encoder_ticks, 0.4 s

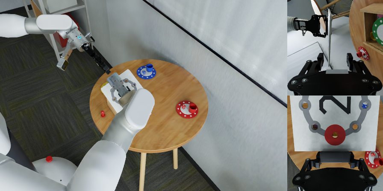R joints 80 51 -92 -92 26 19 40, 504 -123 176, 32 50 -80, 93 0 37, 50. L joints -39 50 46 -86 72 -51 13, 477 93 233, 28 -90 -34, 27 41 -87, 43. Camera 223 -614 911, 35 56 -75, 86 -51 2
2959,2625,1003,1002,2343,2262,2500,50,1604,2622,2572,1074,2868,1464,2196,43

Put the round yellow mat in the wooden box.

2940,2701,1016,967,2408,2338,2479,8,1574,2651,2590,1027,2654,1513,1946,45
